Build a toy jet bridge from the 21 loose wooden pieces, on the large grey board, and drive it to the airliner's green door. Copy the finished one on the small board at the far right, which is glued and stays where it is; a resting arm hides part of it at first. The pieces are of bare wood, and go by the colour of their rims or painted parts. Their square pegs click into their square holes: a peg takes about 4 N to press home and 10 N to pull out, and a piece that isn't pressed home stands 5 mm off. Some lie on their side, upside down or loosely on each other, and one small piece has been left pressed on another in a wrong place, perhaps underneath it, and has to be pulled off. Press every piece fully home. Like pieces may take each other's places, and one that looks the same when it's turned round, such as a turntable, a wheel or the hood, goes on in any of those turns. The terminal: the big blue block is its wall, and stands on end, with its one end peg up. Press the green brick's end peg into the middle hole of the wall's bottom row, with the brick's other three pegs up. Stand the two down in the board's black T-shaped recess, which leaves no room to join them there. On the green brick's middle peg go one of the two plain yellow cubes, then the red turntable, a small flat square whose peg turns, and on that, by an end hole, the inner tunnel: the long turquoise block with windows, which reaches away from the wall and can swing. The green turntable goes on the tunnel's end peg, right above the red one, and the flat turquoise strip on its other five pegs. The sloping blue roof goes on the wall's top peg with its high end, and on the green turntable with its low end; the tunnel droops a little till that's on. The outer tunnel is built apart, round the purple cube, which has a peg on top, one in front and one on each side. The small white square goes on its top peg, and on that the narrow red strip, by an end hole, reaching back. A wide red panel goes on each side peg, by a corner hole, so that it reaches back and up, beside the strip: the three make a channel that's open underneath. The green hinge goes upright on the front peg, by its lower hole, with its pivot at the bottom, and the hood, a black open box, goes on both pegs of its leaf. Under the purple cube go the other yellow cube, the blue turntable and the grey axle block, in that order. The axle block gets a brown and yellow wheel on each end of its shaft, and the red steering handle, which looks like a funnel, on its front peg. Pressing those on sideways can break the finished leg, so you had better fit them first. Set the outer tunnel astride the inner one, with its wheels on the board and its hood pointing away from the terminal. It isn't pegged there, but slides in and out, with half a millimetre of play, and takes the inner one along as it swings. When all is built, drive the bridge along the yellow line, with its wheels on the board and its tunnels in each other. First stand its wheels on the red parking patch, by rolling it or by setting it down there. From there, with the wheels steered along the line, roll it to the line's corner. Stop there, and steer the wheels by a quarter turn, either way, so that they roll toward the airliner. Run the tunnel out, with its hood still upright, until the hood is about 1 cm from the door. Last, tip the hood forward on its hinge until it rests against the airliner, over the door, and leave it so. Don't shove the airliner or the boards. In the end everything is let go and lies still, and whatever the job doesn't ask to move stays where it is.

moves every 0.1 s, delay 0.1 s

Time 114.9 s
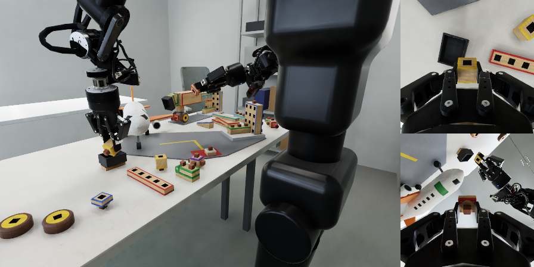C517 R490519440408528474493555583031e611486484 L441556403496598520593511465032e471444366

L512494509505483493490
L512494508505483493490
L512493508505483492490
L512493508504483491490
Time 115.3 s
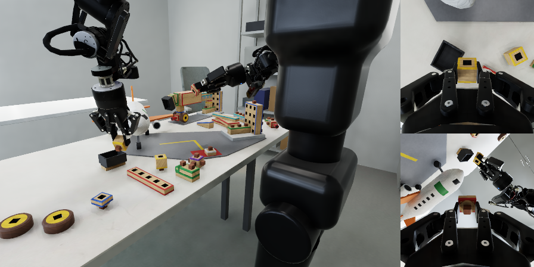C517 R490519440408528474493555583031e611486484 L446553408501596527599502490032e470442363

L511494509504483491490
L511494509504484492490
L512494508504484491490
L513493508504484490490
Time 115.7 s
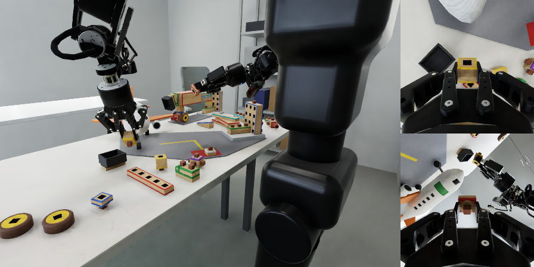C517 R490519440408528474493555583031e611486484 L451550412507594533598488513032e469441359

L512493508503484490490
L512494508503484490490e496503485
L512494509503484489490e496504485
L513494508503484488490
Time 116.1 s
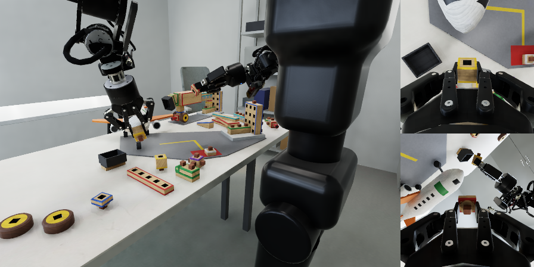C517 R490519440408528474493555583031e611486484 L456547417512591539590473535032e468441355

L513493508502485488490
L513493509502486488490
L513493510503486488490
L513493509503486487490
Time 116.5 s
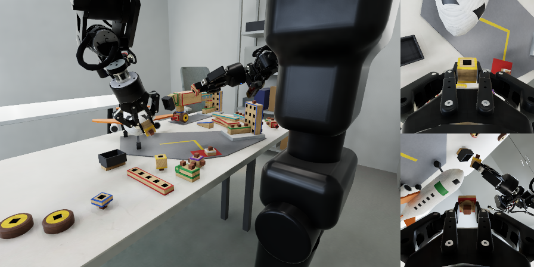C517 R490519440408528474493555583031e611486484 L461544421519587546574457551032e467442352

L513492508502486487490
L513492509502486487490
L514491510503487486490
L513492510503488486490
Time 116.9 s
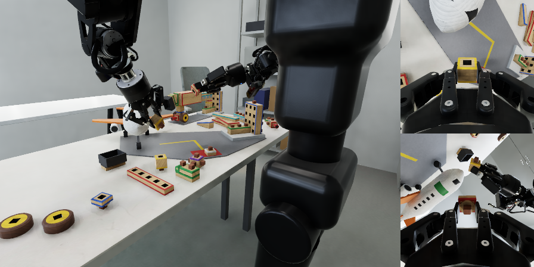C517 R490519440408528474493555583031e611486484 L466540425526581553553442562032e467443350

L512491510503488485490
L513491510503488485490
L512491510503488485490
L513491510503489485490
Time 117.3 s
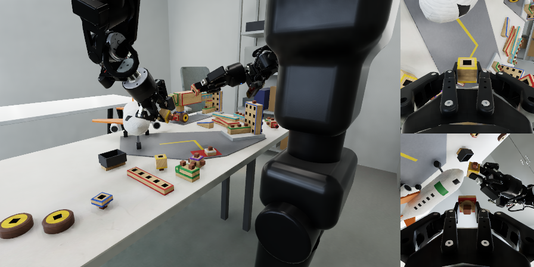C517 R490519440408528474493555583031e611486484 L471537430533572562528430566032e467445349

L512491511504489485490
L512491511504490484490
L512491511504490484490
L511490511505490484490
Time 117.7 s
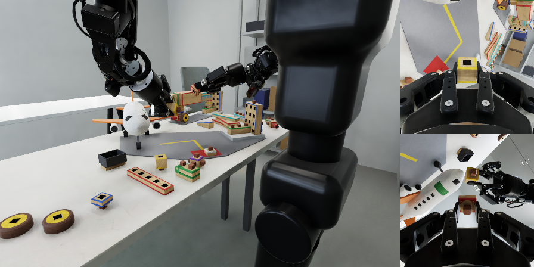C517 R490519440408528474493555583031e611486484 L476533435537560571501424565032e466448347

L512490511505491484490e499513494
L511491511505491484490
L506495506503495490490
L505496505503496492490
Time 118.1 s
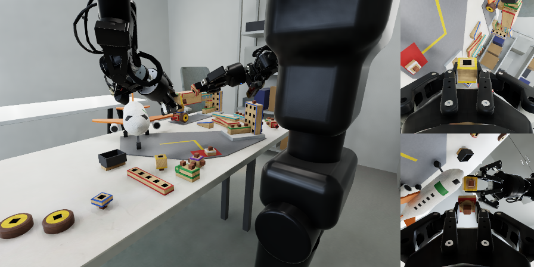C517 R490519440408528474493555583031e611486484 L480529438540548578478422559032e466452346

L505494507504494490490
L506495507504495490490
L504498503502497494490
L503498503501498496490
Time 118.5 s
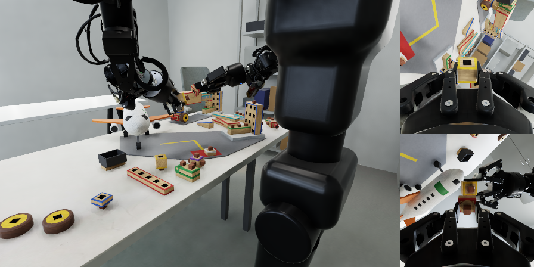C517 R490519440408528474493555583031e611486484 L482527441540539583466423553032e466455346

L504497503501498496490
L505496504502498496490
L506496504502498496490
L505496504502498496490
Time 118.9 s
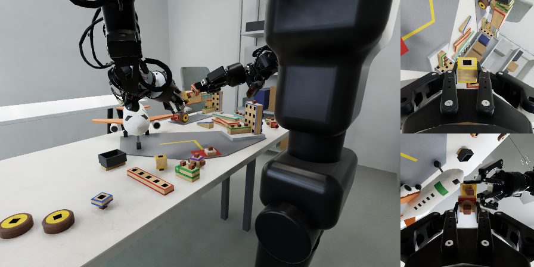C517 R490519440408528474493555583031e611486484 L483526442540535585460424551032e466456346

L503498502
hold
hold
hold
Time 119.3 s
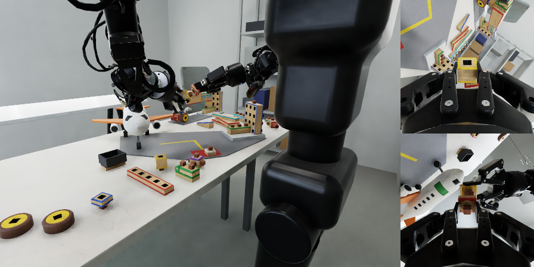C517 R490519439408528474493555583031e610486484 L484525443540534585458424550032e466456346

hold
R499501499 L501499501
R499501498 L503497502
R498502498 L503497502
R498502498 L502497501
R499502497 L500498502
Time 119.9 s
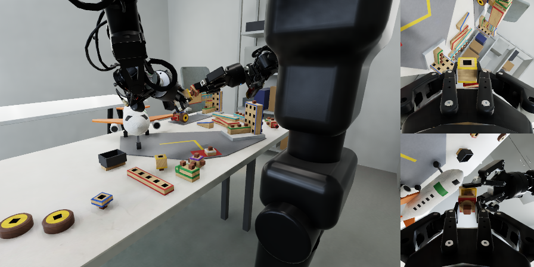C517 R489519439408528474493555583031e610486484 L485525443540534585458424550032e466456346

R501501496 L499498503
R503501495 L499497505
R504501494 L499497506
R502502496501502500490 L500498504499497499490
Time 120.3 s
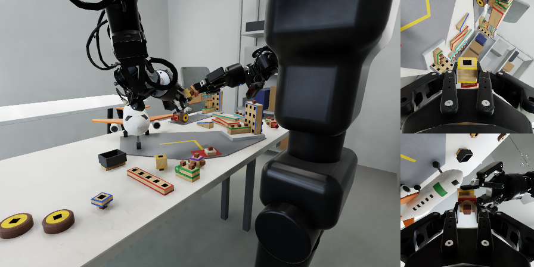C517 R490520438407528475494554584031e610487483 L485524445539534585457425550032e466455346

R501501497502505501490 L500499501498494498490
R501501494502506502490 L501498498497494498490
R501501494502506503490 L501498498497494498490
R500501494502506502490 L501498498497493498490
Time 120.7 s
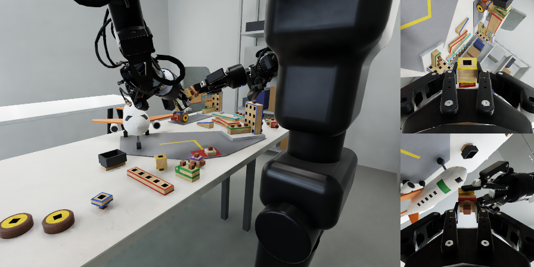C517 R489520439405526484500550586031e609490481 L485525444533537587451428549032e466454345

R500502495502506502490 L502498497497493497490
R500501496 L503498497499497498490
R500501498 L502499497
L501499499
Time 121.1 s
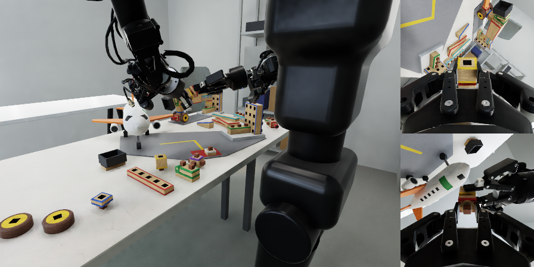C517 R489520438404525490503549587031e609493479 L485525443528538588447430548032e466453344

hold
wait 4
L503498500
R500500499 L505498501
R499501499499500498490 L507497502501502500490
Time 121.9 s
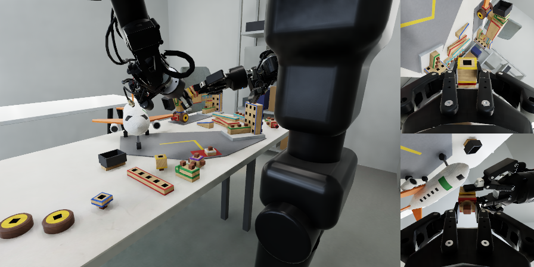C517 R489520438404525489503549587031e608493479 L485525443528538588447430547032e466453344

R499501499499499497490 L509496503502503501490
L509495503502503500490
R500500500500501500490 L509496503501501499490
R500501499501502501490 L509496502500500498490
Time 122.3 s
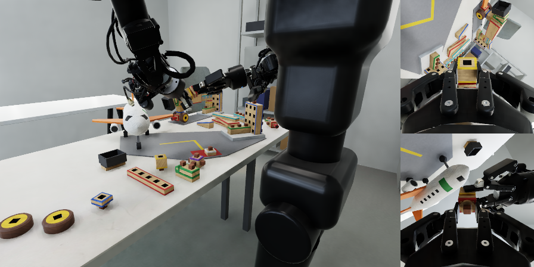C517 R489520438404527489504549587031e608493479 L485524443527538588448429547032e466453344

R500501499501501502490 L510497502500501497490
R500501498501499503490e505506495 L510497502500503496490
R500501499500498502490e506504497 L509497502501505497490
R500501499498497500490 L509497503502506499490
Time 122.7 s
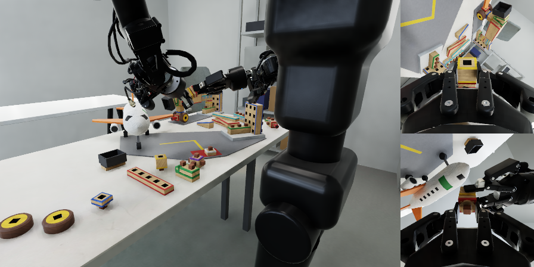C517 R488520438403524489502549587031e609494478 L486524443529538588446430548032e466453344

R500501499499499499490 L509497503501503500490
R501500500500501498490 L507497502
L507497502
L506497502
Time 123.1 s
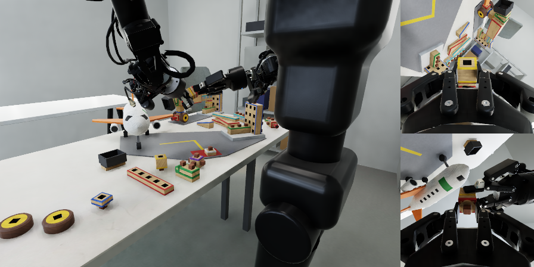C517 R489520438404525489503549587031e609494478 L486525443529538588447430548032e466453344

L506497502
L506497502
L506497502
L506497502
L506497502
L506497502
L506497502
L506497502
L506497502
L506497502
L506497502
L503498501501500500490
R499499500 L500499500
R500499500500500501490 L498500499500500500490
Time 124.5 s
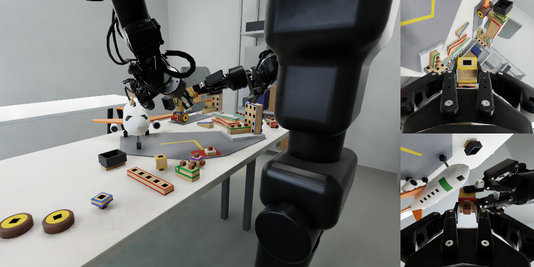C517 R489520438404526489503549587031e609494478 L486524443529537588447430547032e466453344

L496501499499499501490
R500499501 L495502499
L496502499
L496502499
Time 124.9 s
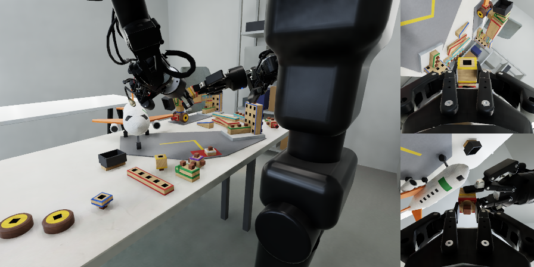C517 R489520438404525489503549587031e609494478 L486524443529538588447430548032e466453344

L496501500
L496501500
L496502499
L496502499
L496502499
L497502499
L497501500
L497501500
L497501499
L497501499
L497501500
L497501500
L498501500
L498501500
L497501500
L501500500
R500500500 L504499501500500500490
R500500499 L505498501501501499490
R499501499500500498490 L507497502502502500490
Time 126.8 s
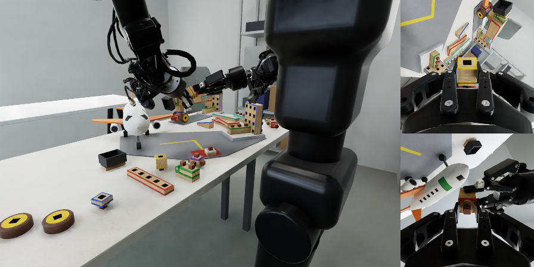C517 R489520438404525489503549587031e609494478 L486524443528538588447429547032e466453344

R499502499499500497490 L509496503503503500490
L509496503502503500490
R500501499500501499490 L510496502501501499490
R500501499501503500490 L510496502500499498490
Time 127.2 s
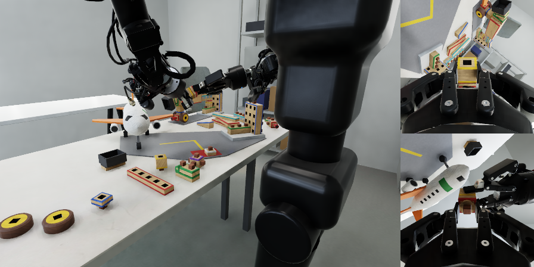C517 R488520438404527489504549587031e609494478 L486524443527538589448428547032e466453344

R500501498501501502490e503508493 L510496501499501496490
R500501498501498504490e506506494 L510496501499504494490
R500501499500497502490 L510496502501505496490
R500501499499497499490 L510496503502506499490
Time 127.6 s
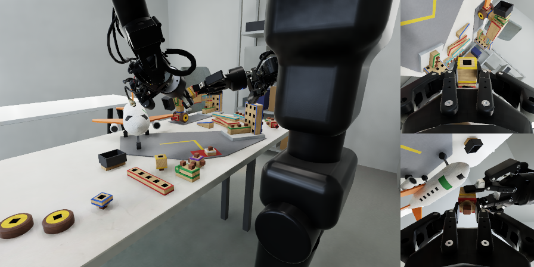C517 R488520438403523489502549587031e610495477 L486524443530538588446431548032e466453344

L510496503502503500490
R500501499500501498490 L509496502502501500490
R501501498 L510496502
R500501497 L509496502
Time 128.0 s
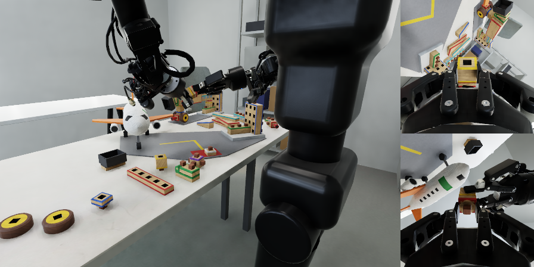C517 R488520438404525489503549587031e610495477 L486524443529538588447430548032e466453344

R500501498 L509496502
R500501498 L509496501
R500501498 L509496501
R500501498 L509496502
L509497502
R500501498 L509497502
R500501498 L509496502
L509496502
R500501498 L509496502
R500501498 L509496502
R500501498 L509496502
R500500499 L506498501501501499490
L503499500500500500490
R501500499 L501500500
R501499500 L499500499500499500490
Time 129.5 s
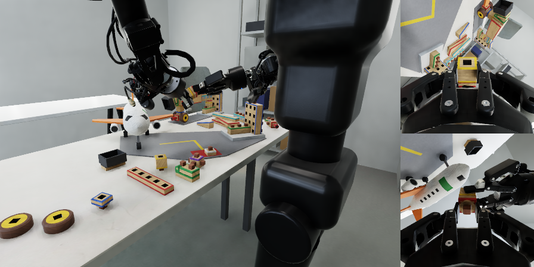C517 R488520438404525489503549587031e610495477 L486524443529538588447430548032e466453344

R500498500 L496501499
L497501499
L497501500
L497501500
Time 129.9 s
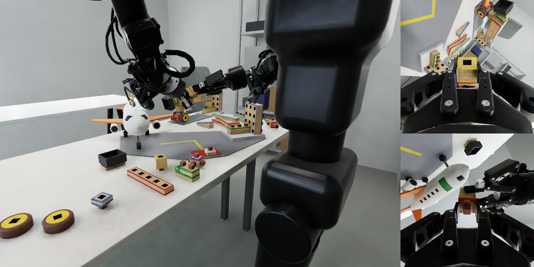C517 R488520438404526489503549587031e610495477 L486524443529538588447430548032e466453344

L497501500
L497501500
L497501500
L497501500
L497501500
L497501500
L497501500
L497501500
L497501500
L497501500
L497501500
R500500501 L499500500
R501500500 L501500501
R501500500500500501521
R500500500500500501521
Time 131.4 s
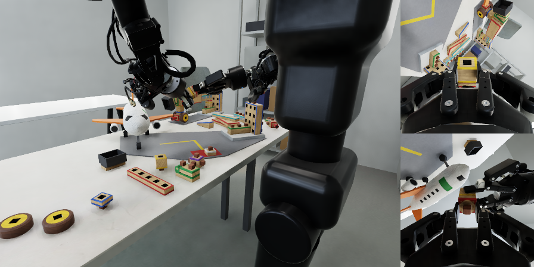C517 R489520438404525489503549587039e610495477 L486524443528538588447430547032e466453344

R500500500500500500518
R500502500500500499505 L503499500
L503499500
L502499500
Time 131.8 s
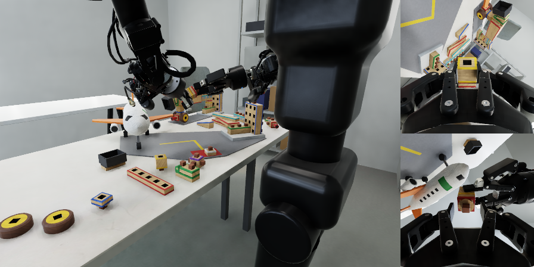C517 R489520438404525489503549587050e610495477 L486525443528538588446430547032e466453344

hold
R514494502
R527488503
R521492504
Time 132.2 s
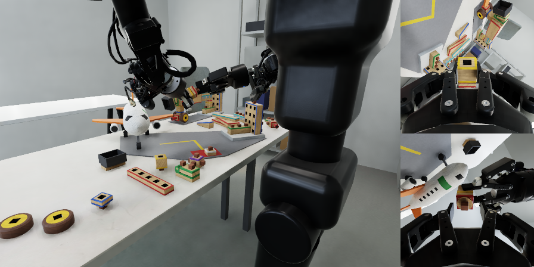C517 R493517438404525489502549587050e613493478 L486524443528538588447430547032e466453344

R510483502499500499500
R506470501
R504464500499499500500
R512476502495497497500 L510508502499504498490
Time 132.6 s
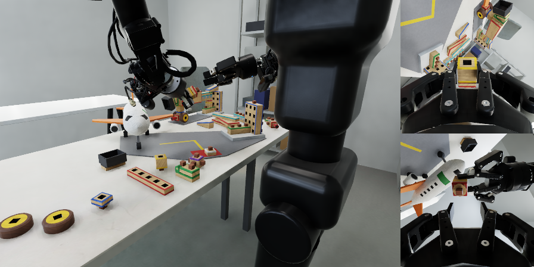C517 R498507438405527486503553585050e619488481 L486525443529538588447430548032e466454345

R520485504492495494500e522479509 L520517503497506496490
R518508507494497495500e524488501 L520523503494503496490
R511527507496499498500 L516524502493499496490
R509538505497500497500 L512522502494497496490
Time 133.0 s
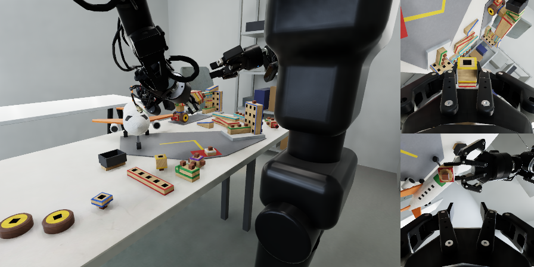C517 R503509439406529480501559581050e623484482 L492532444533542585445436553032e466456348

R507538504498500497500 L507519499494496497490
R505535503 L501515498494494498490
R504530502 L500511497495495498490
R503523500498500499500 L501508498497496498490
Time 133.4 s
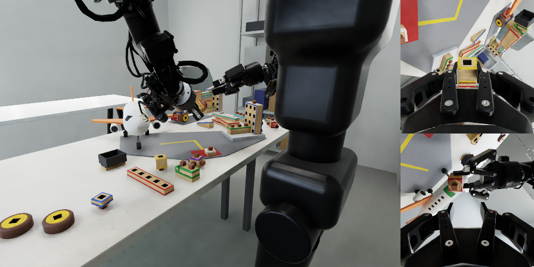C517 R505522441407531480502560580050e626486480 L493538443528547583439442554032e467458350

R500519499 L501505499
R498515498 L502502500
R497512498
R497510498
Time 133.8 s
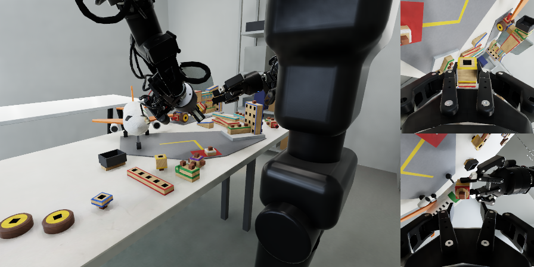C517 R504528441407531479503561579050e625489478 L493539443527548583438443553032e467459350

R498509498
R498508498
R498508498
R498508498
